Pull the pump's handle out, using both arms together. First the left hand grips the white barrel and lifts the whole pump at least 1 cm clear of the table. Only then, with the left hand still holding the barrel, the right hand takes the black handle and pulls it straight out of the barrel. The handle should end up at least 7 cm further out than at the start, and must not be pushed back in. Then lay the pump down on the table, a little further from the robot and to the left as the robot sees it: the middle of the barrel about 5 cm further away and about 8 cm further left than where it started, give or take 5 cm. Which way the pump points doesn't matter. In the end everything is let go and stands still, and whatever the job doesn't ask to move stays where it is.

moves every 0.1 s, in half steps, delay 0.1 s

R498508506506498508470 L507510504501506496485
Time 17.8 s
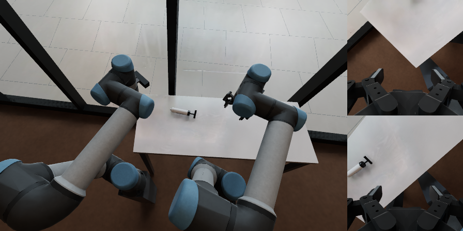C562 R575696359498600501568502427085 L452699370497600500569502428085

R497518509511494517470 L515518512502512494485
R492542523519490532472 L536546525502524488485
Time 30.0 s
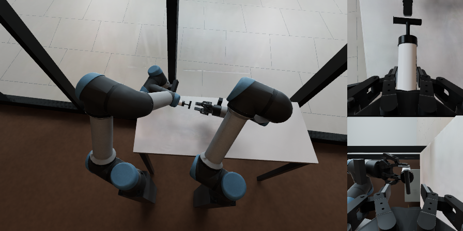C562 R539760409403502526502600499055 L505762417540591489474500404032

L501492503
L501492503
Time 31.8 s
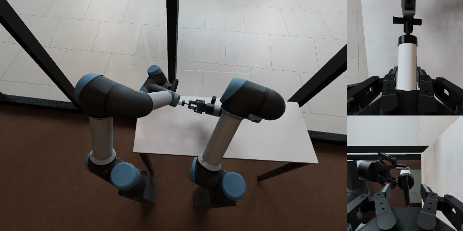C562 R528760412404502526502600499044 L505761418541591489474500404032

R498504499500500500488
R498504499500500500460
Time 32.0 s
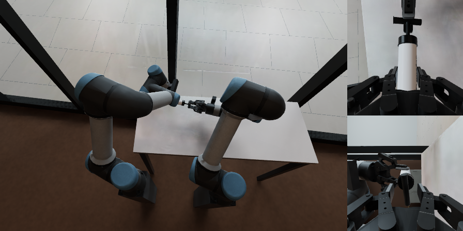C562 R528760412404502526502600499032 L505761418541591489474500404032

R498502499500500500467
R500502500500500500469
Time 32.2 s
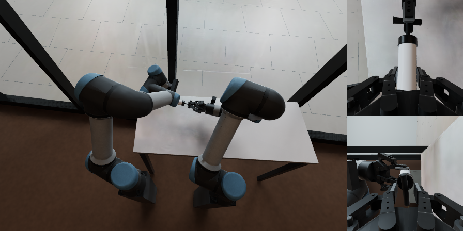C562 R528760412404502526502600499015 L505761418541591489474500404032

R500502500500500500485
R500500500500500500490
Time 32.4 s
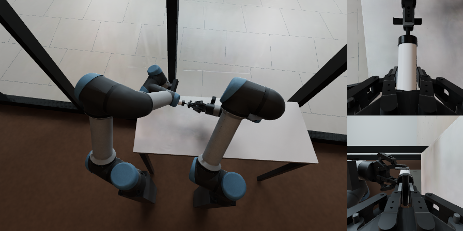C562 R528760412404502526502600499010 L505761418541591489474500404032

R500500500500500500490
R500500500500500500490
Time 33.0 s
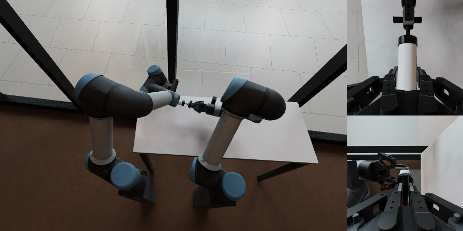C562 R530760411404502526502600499010 L505761418541591489474500404032

R563498483
R572498480
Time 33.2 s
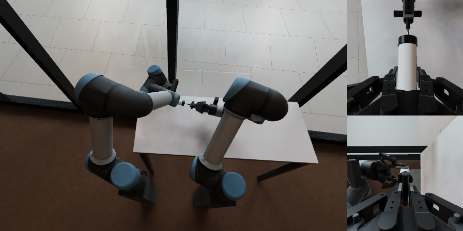C562 R535760410404502526502600499010 L505761418541591489474500404032

R570498482
R565498484
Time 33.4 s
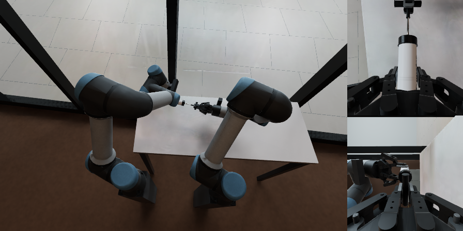C562 R542760408404502526502600499010 L505761418541591489474500404032

R544498490
R532498492
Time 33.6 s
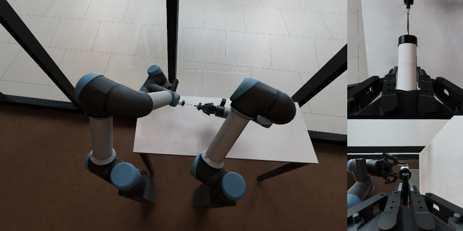C562 R546760407403502526502600499010 L505761418541591489474501404032

R514498496
R509500499
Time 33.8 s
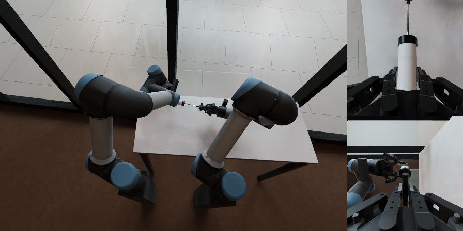C562 R548760406403502526502600499010 L505761418541591489474501404032

R502500501
hold
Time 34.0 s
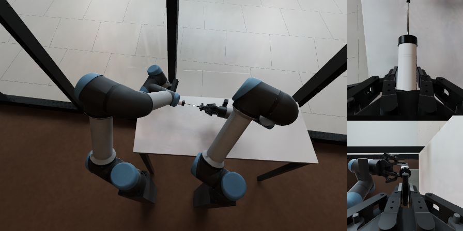C562 R548760406403502526502600499010 L505761418541591489474501404032

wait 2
R503498499500500500540
R503498499500500500540
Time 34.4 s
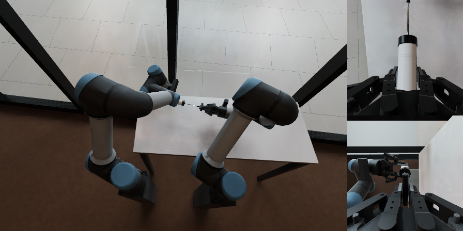C562 R548760406403502526502600499010 L505761418541591489474501404032

R509498499500500500540
R514498496500500500540
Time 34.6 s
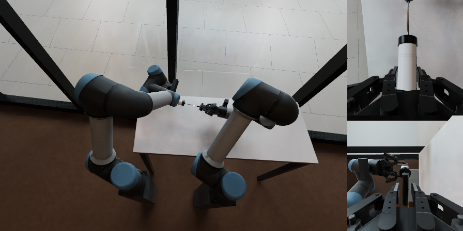C562 R548760406403502526502600499035 L505761418541591489474501404032

R532498492500500500540 L492508504
R545498486500500500537 L486514510
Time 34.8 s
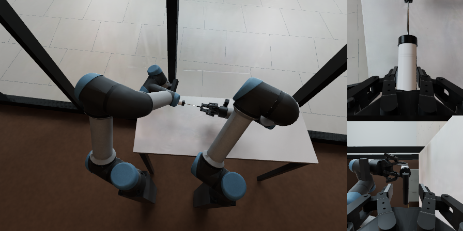C562 R550760406403502526502600499061 L505761418541591489474501404032

R556498485500500500524 L469538523
R554500485500500500511 L457558532
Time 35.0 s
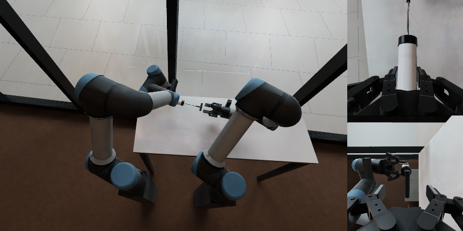C562 R555760404404502526502600499084 L503763419541591490474501404032

R542500489 L458582530
R529500491 L467588523
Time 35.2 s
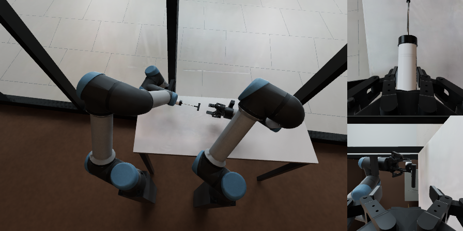C562 R559760403404502526502600499085 L499769423541591490474501404032

R512500496 L484574509
R505502498 L492552506
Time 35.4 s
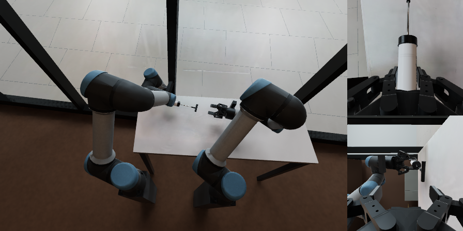C562 R561759403404502526502600499085 L497776424541591490474501404032

R500502500 L498534499
L499530497
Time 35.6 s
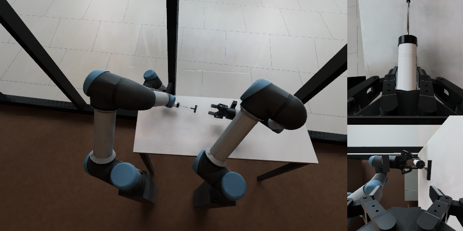C562 R561759403404502526502600499085 L497779424541591490474501404032

L499522497
L499518497
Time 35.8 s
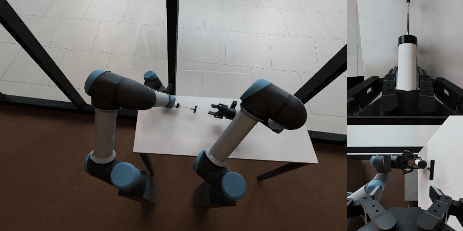C562 R561759403404502526502600499085 L497780424541591490474501404032

L499514497
L499514497
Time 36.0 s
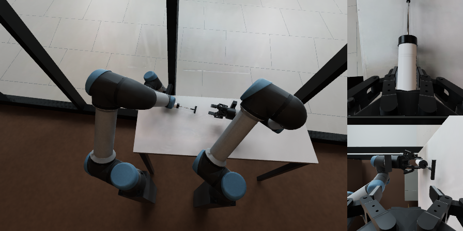C562 R561760403404502526502600499085 L497781424541591490474501404032

L499510497
L499508497
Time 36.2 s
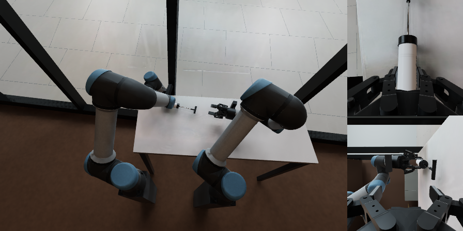C562 R561760403404502526502600499085 L497781424541591490474501404032

L499508497
L499508497
L499506497
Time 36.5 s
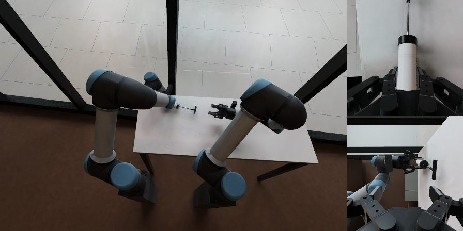C562 R561760403404502526502600499085 L497782424541591490474501404032

hold
hold
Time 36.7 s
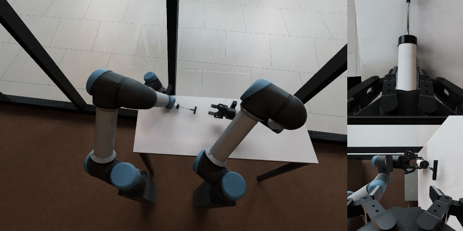C562 R561760403404502526502600499085 L497782424541591489474501404032

L501500498500502500540
L500500500500502500540
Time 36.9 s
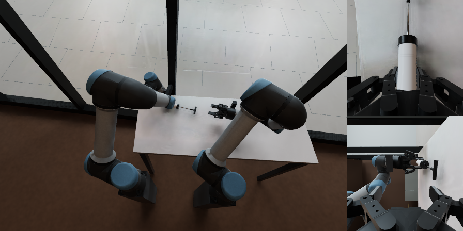C562 R561760403404502526502600499085 L496782424541591489474501404032

L498494499500500500540
L497488501500500500540
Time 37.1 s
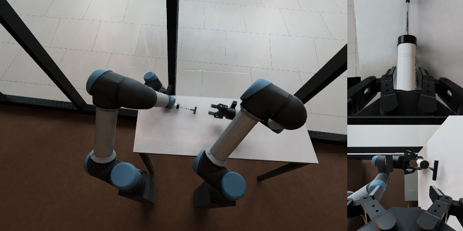C562 R561760403404502526502600499085 L496782424541591489473501404053

L491470501500500500531
L488458504500500500518
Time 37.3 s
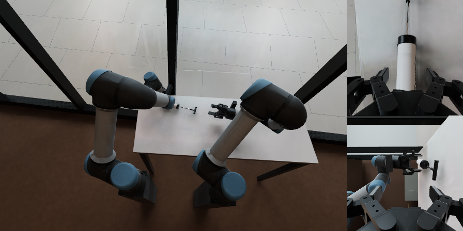C562 R561760403404502526502600499085 L496781424541591489473500404079

L481434506500500500506
L480422510
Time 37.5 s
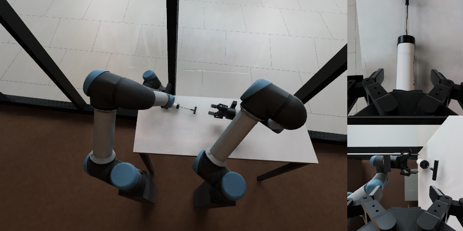C562 R561760403404502526502600499085 L494777424540591488473500404084

L475410511
L477410511
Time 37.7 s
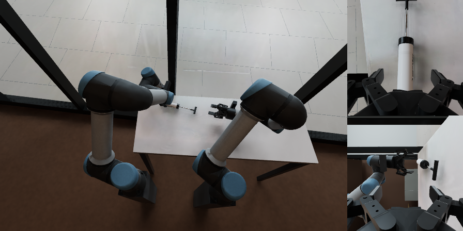C562 R561760403404502526502600499085 L492770425540591488473499404085

L482430509
L489448507
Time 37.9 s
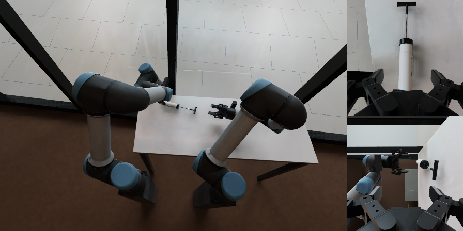C562 R561760403404502526502600499085 L490763425540591488473499404085

L494474504
L499482504
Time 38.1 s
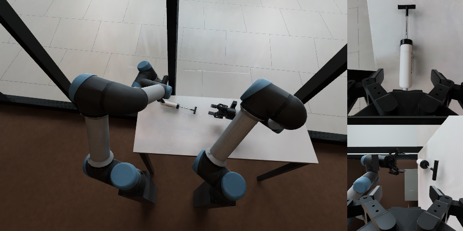C562 R561760403404502526502600499085 L489761425540591488473499404085

L501490503
L501492503
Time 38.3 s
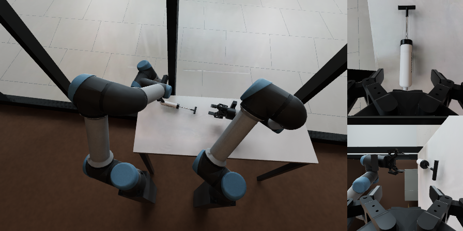C562 R561760403404502526502600499085 L489761426540591488473499404085

L501492503
L502494501
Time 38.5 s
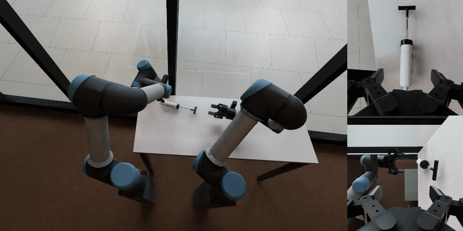C562 R561760403404502526502600499085 L489760426541591489473500404085

L500496500
hold
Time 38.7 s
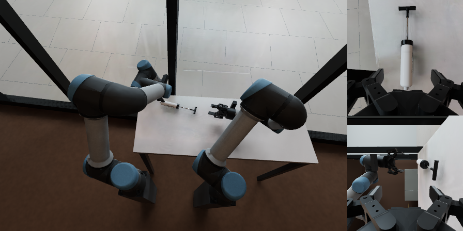C562 R561760403404502526502600499085 L489760426541591489473500404085

hold
hold
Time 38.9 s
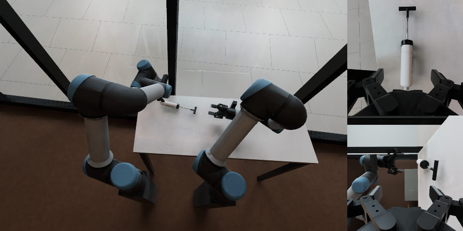C562 R561760403404502526502600499085 L489760426541591489473500404085

hold
hold
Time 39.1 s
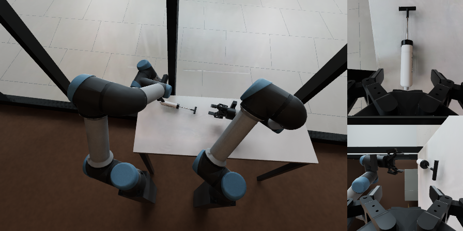C562 R561760403404502526502600499085 L489760426541591489473500404085

hold
hold
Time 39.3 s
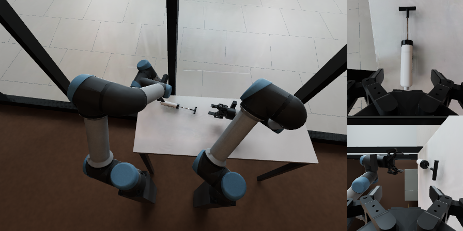C562 R561760403404502526502600499085 L489760426541591489473500404085

hold
hold
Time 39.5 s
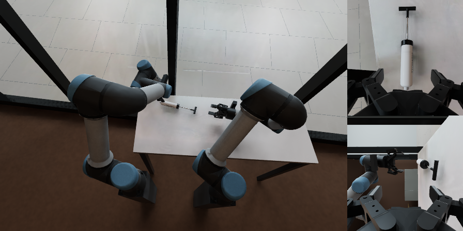C562 R561760403404502526502600499085 L489760426541591489473500404085

hold
hold
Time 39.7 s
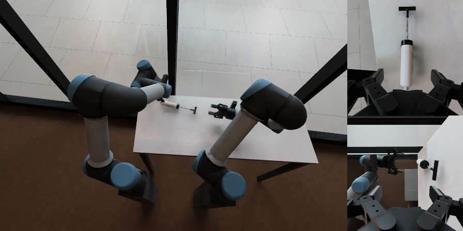C562 R561760403404502526502600499085 L489760426541591489473500404085

hold
hold
